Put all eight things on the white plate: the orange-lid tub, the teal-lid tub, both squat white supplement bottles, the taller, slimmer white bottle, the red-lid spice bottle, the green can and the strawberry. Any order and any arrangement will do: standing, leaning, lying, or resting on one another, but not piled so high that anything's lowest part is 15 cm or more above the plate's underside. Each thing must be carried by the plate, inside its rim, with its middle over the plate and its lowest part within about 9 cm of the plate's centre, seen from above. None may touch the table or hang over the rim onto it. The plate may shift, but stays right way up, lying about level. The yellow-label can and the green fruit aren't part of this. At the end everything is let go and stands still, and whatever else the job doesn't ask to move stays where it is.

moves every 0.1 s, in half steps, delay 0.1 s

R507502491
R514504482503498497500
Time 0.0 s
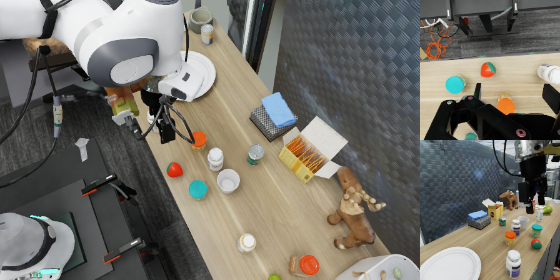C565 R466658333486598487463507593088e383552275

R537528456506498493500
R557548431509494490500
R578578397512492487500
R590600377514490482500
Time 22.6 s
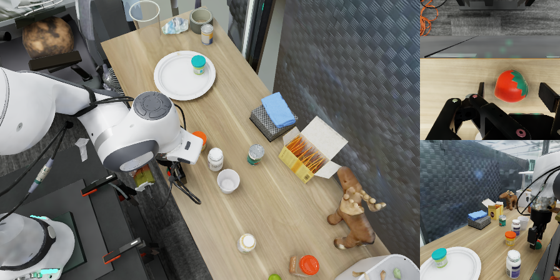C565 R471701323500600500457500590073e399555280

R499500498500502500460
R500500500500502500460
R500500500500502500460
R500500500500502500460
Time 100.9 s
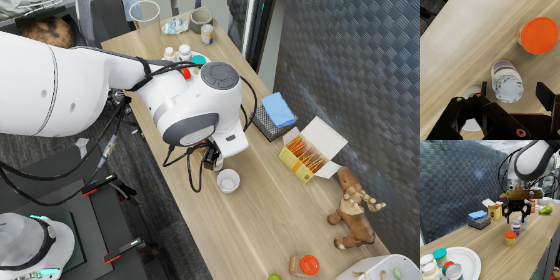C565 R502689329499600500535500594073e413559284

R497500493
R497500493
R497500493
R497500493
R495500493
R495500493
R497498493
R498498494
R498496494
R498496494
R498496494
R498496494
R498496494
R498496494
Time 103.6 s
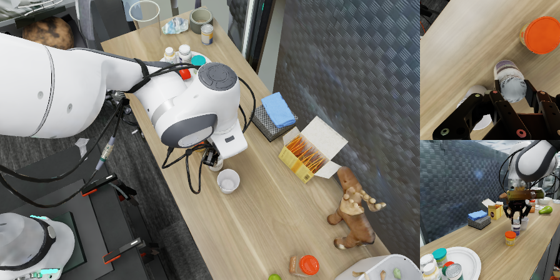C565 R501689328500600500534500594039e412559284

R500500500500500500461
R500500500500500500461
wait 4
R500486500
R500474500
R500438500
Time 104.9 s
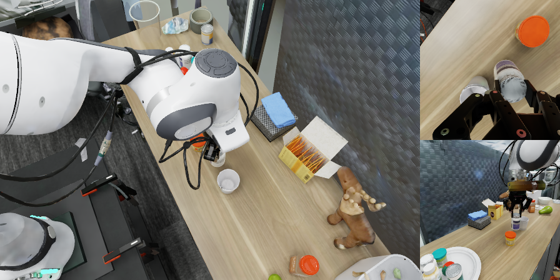C565 R503675328503600500534499594039e406557282

R473450596500500506490
R466480640501500508490
R465496664501500508490
R468504678499500509490
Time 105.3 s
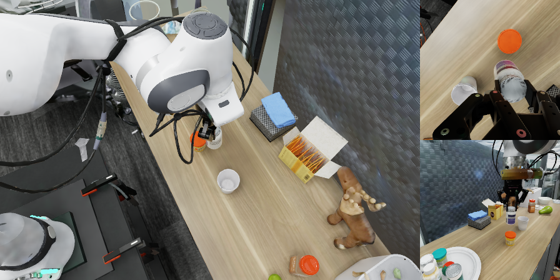C565 R497668346504600501533498594039e404556284

R474506682499500509490
R478508680497502510490
R481508679497502508490
R484510680497502508490
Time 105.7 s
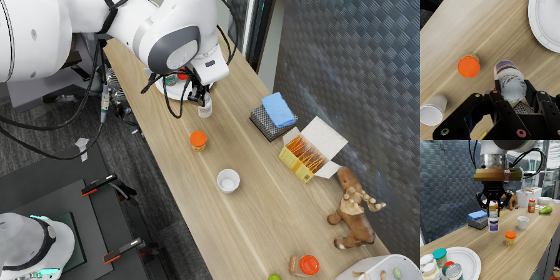C565 R492668369504600502533497594039e408560291

R482510681497502508490
R485512671495502508490
R485514660495502508490
R493526625497502508490
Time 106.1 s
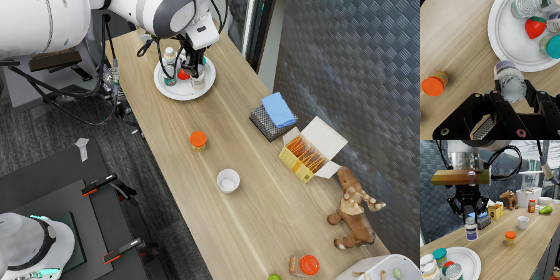C565 R488668393503600502533497594039e415566301

R498536595497502508490
R503532557496500506490
R506522532494500507490
R503510520496500506490
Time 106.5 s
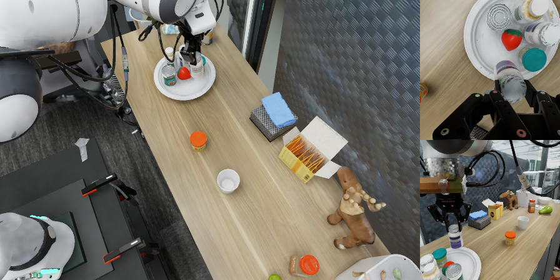C565 R488672403503600502533498594039e419571308

R501504515496502506490
R498502511496500506490
R495504510496500506490
R495506510496500506490
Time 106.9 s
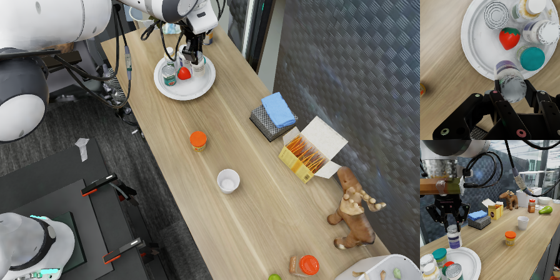C565 R488672404503600502534498594039e420572309

R495506510496500506490
R495506508496500506490
R495506508496500506490
R495506508496500506490
R495506508496500506490
R495506508496500506490
R496506512
R496506512
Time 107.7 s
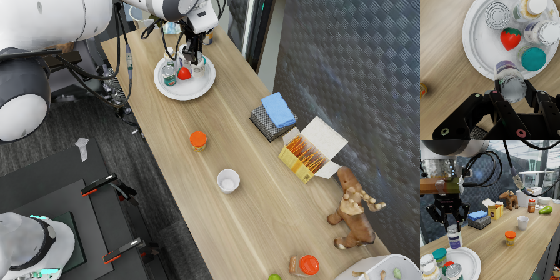C565 R488672404501600500534500594039e420573309

R497504510
R498502505
hold
hold
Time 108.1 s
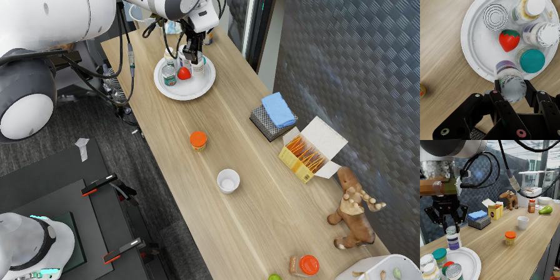C565 R488673404500600500534500594039e421574310

hold
hold
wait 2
R500514500
R500528500
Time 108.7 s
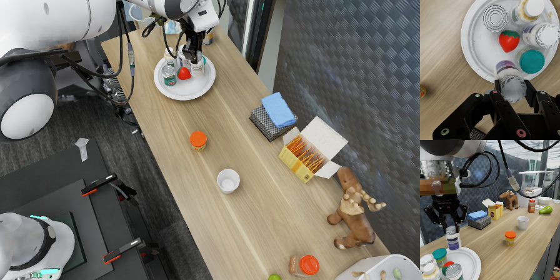C565 R487673405500600499534501594039e422575311

R502552499
R502572499
R505574502
R507572502
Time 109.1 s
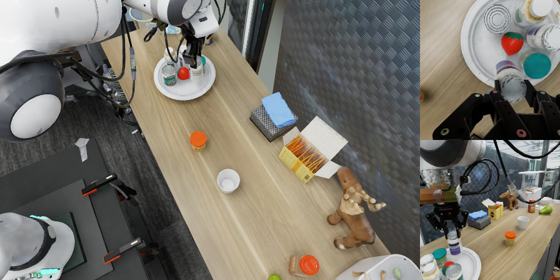C565 R487682405498600498534502594039e423577312

R508554499
R507538497504500494490
R509520496504500494490
R509508495504500494490
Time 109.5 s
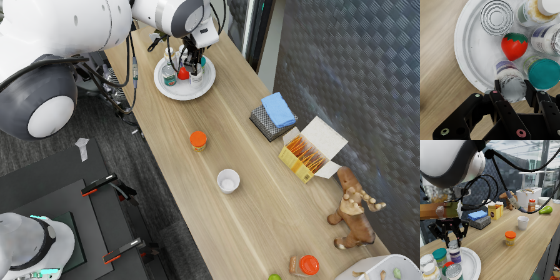C565 R486688405497600499534502594039e425579314

R509502495502500493490
R509502495502500493490
R509502495502500493490
R509502495502500495490
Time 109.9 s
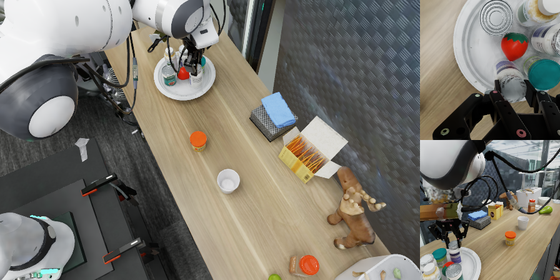C565 R487688405497600498534502594039e425579314

R509502495502500495490
R506504493
R504502494
R503502497
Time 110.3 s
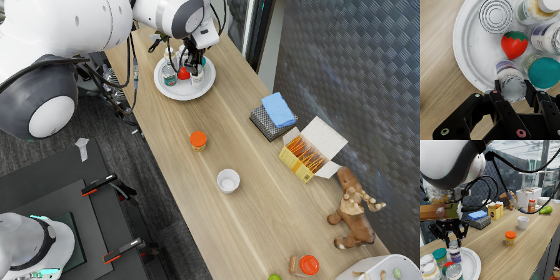C565 R487688405498600499534502594039e425579314

R503502497
R503502497
R503502497
R502502495
R502502495
R502502493
R502502493
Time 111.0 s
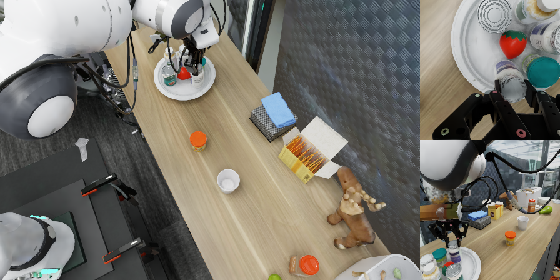C565 R488688405499600499534501594039e425579314

R499502492
R499502492
R499502492
R499502492
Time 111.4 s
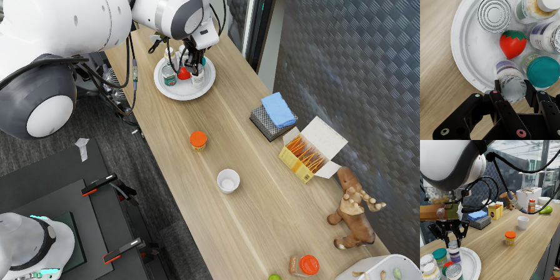C565 R488688405499600500534501594039e425579314

R500502494
R500502494499500498540
R500502494499500498540
R500502494500500500540
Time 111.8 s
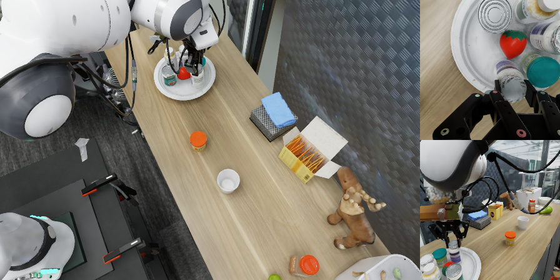C565 R487688405500600500534500594040e424579314

R500502494500500500540
R500498496500500500536
R500494500500500500528
R498492501500500500519
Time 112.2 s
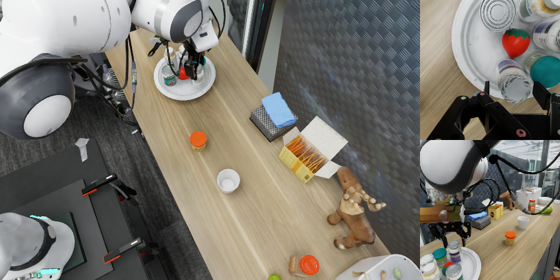C565 R488689404500600500534500594078e424578314

R498492501500500500511
R498492501
R498492501
R498492501
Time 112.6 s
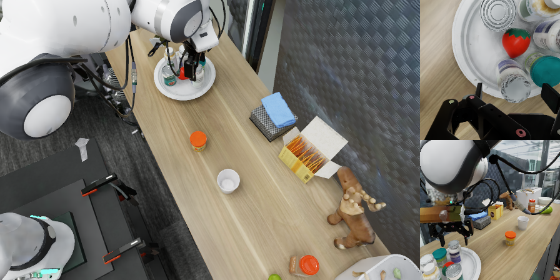C565 R488689404500600500534500594085e424578313

R498492501
R498494501
R498496501
hold
hold
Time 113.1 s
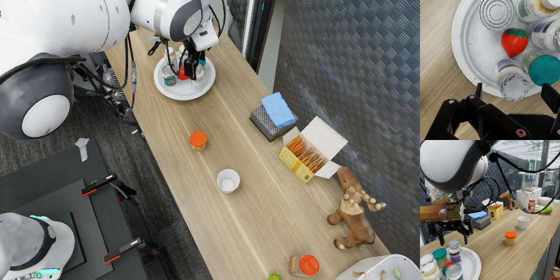C565 R488688405501600500534500594085e424578313

R497484499
R497468499
R497440482499494503500
R496416463499486503500
R495426416499468503500
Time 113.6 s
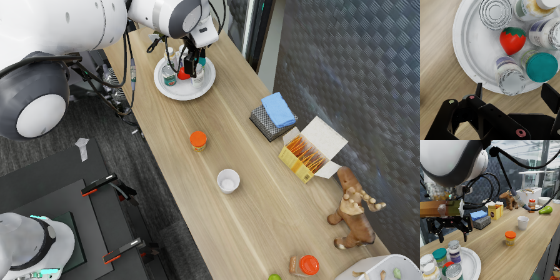C565 R489680403503600500532499595085e422574309

R494444374500454504500
R488472331498440507500
R485490311499432509500
R481498306503428507500
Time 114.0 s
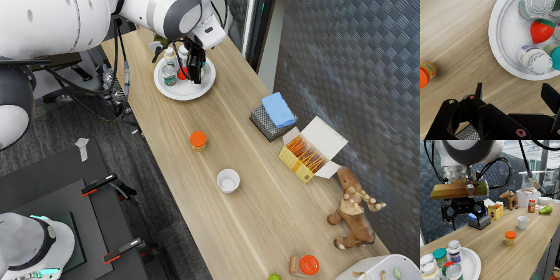C565 R491675384502600497509503600085e417567301

R478502309505426507500
R476522323506428504500
R476542333508432503500
R480552375507446502500
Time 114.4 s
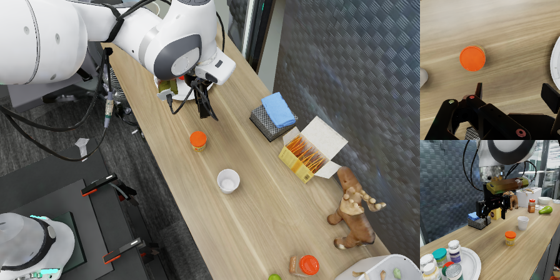C565 R491678355500600497474503597085e409559289

R482556410507460502500
R488536458507474502500
R493516488507484502500
R498500505509490501500
